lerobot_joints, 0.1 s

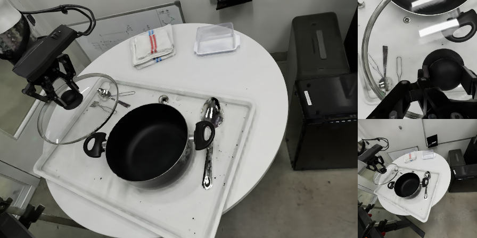R joints 16 19 -4 -134 8 153 -85, 495 106 239, -2 1 -100, -100 -1 2, 46. Camera 358 -449 615, 38 48 -79, 48 -83 -27
{"j1.pos": 16.4, "j2.pos": 19.5, "j3.pos": -4.2, "j4.pos": -134.5, "j5.pos": 8.0, "j6.pos": 153.1, "j7.pos": -84.8, "grip.pos": 52}

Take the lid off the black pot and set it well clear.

{"j1.pos": 18.9, "j2.pos": 18.1, "j3.pos": -1.9, "j4.pos": -136.0, "j5.pos": 8.8, "j6.pos": 154.7, "j7.pos": -80.3, "grip.pos": 6}
